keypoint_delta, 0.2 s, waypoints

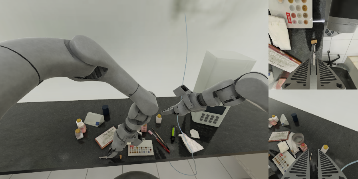R 189 448 501, -42 75 51, 77 0 63, 25. L -130 611 342, -48 88 -1, 3 1 -100, 20. Base. Camera 650, 0 50 86, 100 -1 0

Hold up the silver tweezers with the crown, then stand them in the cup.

R500500500497500497504500503 L501500500502500495501500504 B500500500
